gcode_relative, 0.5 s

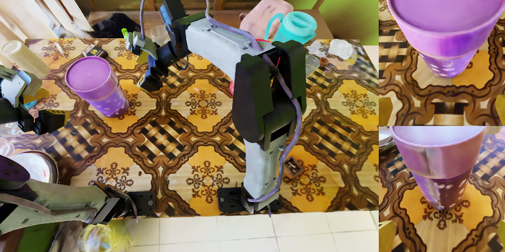R 381 134 165, -10 85 -52, 99 10 -3, 94. L 270 361 173, 57 -47 -67, -66 -75 -3, 94. Camera 30 3 574, 37 -4 -93, -4 -100 2

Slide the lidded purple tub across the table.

T1 G91 G1 X-0.6 Y5.3 Z-5.3 A0.2 B0.1 C0.8 S94.4
T2 G91 G1 X-0.6 Y0.2 Z-5.9 A-0.5 B0.1 C-0.3 S94.4
